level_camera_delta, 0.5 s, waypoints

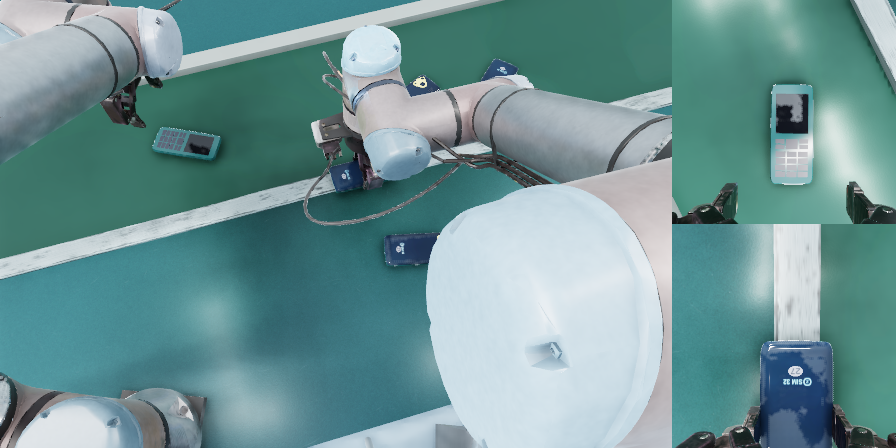R 30 744 419, 0 100 -1, -26 1 97, 58. L -372 656 513, 0 100 0, -20 0 -98, 86. Camera 765, -3 92 38, 100 3 0

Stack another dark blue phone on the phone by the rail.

R500484500501500499519 L500500500500500500499
